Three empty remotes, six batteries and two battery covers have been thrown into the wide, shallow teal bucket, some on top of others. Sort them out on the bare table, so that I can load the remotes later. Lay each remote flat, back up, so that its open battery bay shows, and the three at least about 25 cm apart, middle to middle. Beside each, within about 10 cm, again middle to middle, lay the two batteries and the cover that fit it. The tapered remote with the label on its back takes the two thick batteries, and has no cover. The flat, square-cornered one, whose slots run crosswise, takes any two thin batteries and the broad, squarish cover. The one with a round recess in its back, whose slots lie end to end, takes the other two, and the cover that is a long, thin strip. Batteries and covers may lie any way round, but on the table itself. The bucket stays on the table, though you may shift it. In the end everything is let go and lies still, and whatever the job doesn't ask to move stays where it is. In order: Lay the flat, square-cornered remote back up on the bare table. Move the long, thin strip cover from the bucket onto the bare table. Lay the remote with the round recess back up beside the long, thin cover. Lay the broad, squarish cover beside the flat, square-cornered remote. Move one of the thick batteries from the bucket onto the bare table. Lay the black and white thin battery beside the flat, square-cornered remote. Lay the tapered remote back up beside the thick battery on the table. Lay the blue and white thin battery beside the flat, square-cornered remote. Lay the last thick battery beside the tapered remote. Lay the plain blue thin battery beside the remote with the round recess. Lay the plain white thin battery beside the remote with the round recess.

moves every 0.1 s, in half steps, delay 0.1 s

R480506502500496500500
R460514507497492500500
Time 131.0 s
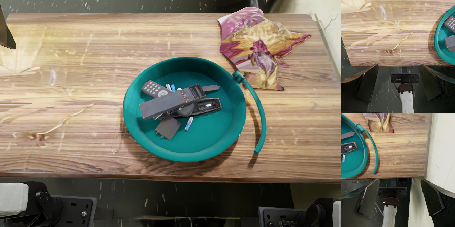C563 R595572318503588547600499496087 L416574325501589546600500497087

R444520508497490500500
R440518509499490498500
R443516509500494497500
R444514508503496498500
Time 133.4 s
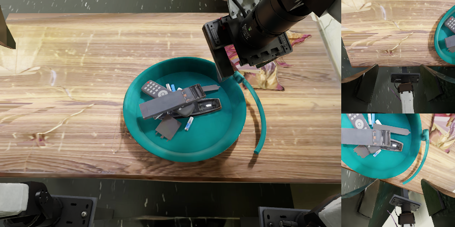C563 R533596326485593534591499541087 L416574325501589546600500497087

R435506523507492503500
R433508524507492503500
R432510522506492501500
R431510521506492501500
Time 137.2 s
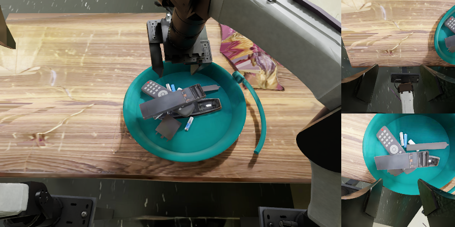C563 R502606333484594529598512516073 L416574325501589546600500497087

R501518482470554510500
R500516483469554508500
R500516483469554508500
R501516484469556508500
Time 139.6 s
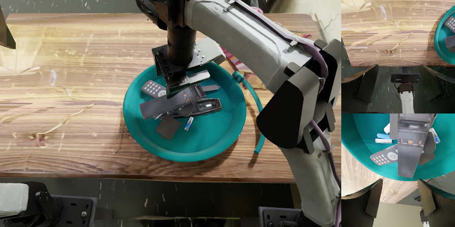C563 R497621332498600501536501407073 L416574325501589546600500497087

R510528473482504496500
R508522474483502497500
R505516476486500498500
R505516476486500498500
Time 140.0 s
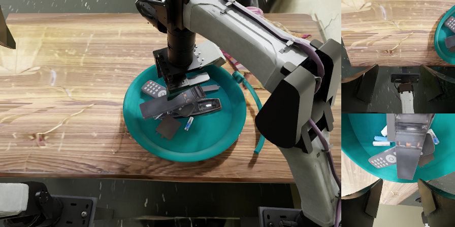C563 R497622332499600499535500406073 L416574325501589546600500497087

R506516478486500498500
R506516478486500498500
R507512483489500498500
R508506487493500497500
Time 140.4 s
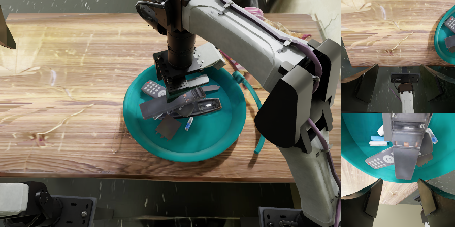C563 R497624330499600495535496406073 L416574325501589546600500497087

R509500491
R506498495
R506496498
R504494499
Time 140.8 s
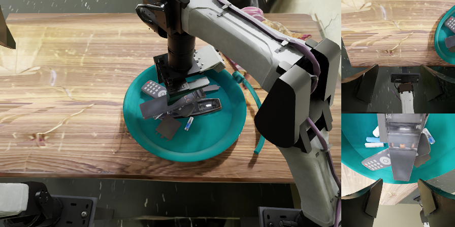C563 R497625329500600493535494406073 L416574325501589546600500497087

R504496499
R502496499
R500496500
R498494501
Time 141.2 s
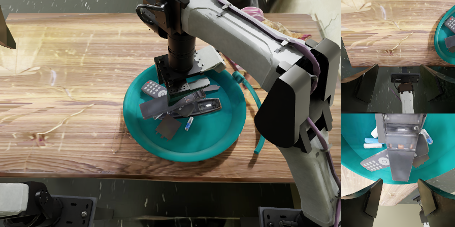C563 R498625328500600492534493406073 L416574325501589546600500497087

R500494503
R500494503
R500494503
R500494503
R501510502497500500500
R502526499494502499500
R500526497494500499500
R499538496492500499500
R496540501493502500500
R496544501491502501500
R495544504493502500500
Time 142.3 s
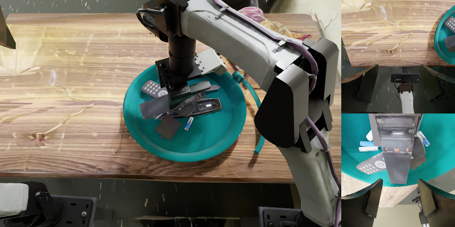C563 R499628326502599489534489407073 L416574325501589546600500497087

R493544507494502502500
R493542510
R494542509494502502500
R495544511494502502500
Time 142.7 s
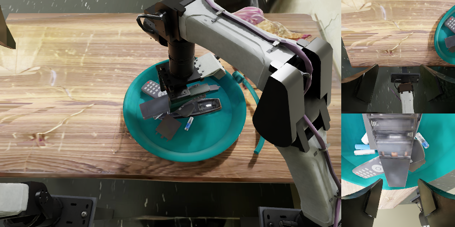C563 R499630326503599487534486407073 L416574325501589546600500497087

R495544511494502502500
R495536511
R494530509
R494526509
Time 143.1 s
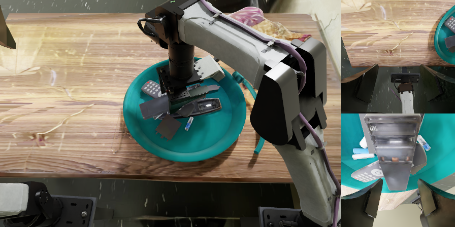C563 R499633326503599485533485407073 L416574325501589546600500497087

R496526508
R496526508
R496526508
R496522508
R496514505
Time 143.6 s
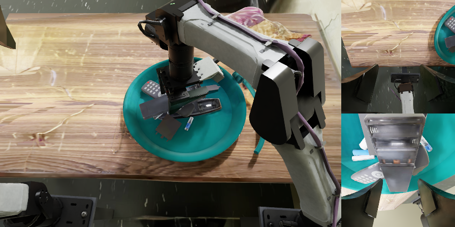C563 R498635327502599484533484407073 L416574325501589546600500497087

R498506504500500500460
R500500500500500500460
R500498500500498500460
R500498500500498500460
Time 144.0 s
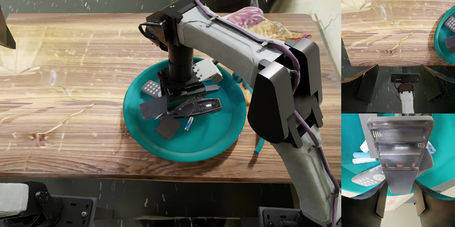C563 R498636327502599484533484407050 L416574325501589546600500497087

R500498500500498500460
R500498500500500500460
hold
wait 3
R501476502 L520510503498506501460
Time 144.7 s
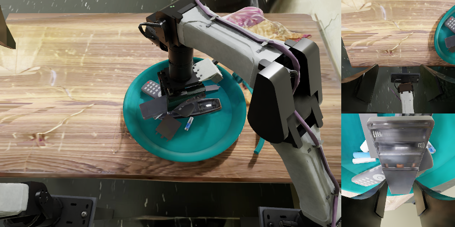C563 R498636327502599484533484407050 L416574325501589546600500497087

R501454502 L539520506495514504460
R501432502504500505490 L554530510494518505467
R508420497505500506490 L561532513495520506490
R526422488505494506490 L556532516496518505494
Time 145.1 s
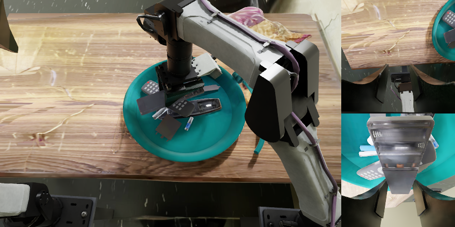C563 R497632329500599486533486407050 L424578326505591542599501487039

R539414489507488510490 L555532517497516507500
R557416486511482512490 L556532519497516507500
R569422482511476512490 L559534519496516505500
R570438484511472512490 L559536519496516505500
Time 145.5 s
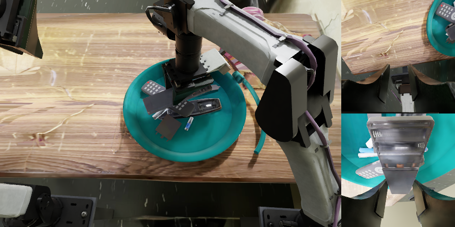C563 R505627327501599484539485409050 L434582327507592539597503474039

R563454491512468513490 L557538520496516505500
R561466493512466513490 L559538519496516505500
R563470491512466513490 L559538519496518505500
R561466493514466512490 L560538518496518505500
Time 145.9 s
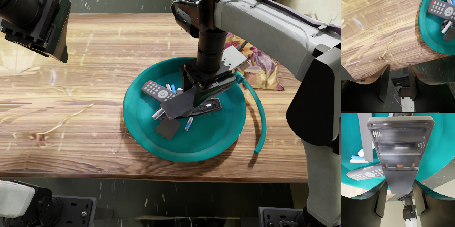C563 R517627324501598482551484415050 L444588329510593535593504463039

R561464493514466512490 L560538518495518504500
R561464493514464512490 L560538518495518504500
R566468489513464511490 L562538517495520504500
R569470489514464509490 L563536516498520504500
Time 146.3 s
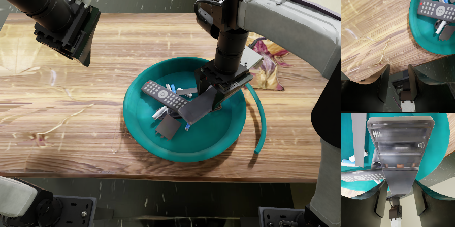C563 R527626323499598481563486424050 L454593331512594531588504453039

R569472489514464509490 L563534516498522504500
R570472491514464509490 L563534516498522504500
R570474491513464508490 L562534517498524504500
R572476490515464507490 L563530519500526503500
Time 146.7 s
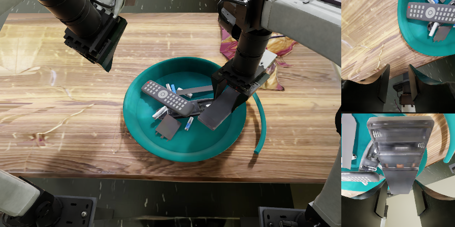C563 R538626321498598481574488434050 L463600332513596526582504443039

R572476487514464505490 L567526521502526499500
R573476489514464505490 L568522522503528498500
R576478489514464505490 L571522523503528498500
R578480488514464502490 L574522520500528497500
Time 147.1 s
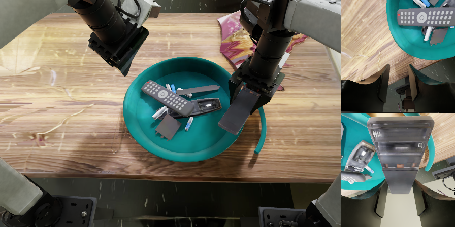C563 R548626319497598480582491444050 L471605334514596523576504435039

R579482487513464501490 L576524516499530496500
R578482488513464501490 L577524514499530496500
R581482488513462501490 L575526512498530494500
R581484486513462501490 L578526512498530494500
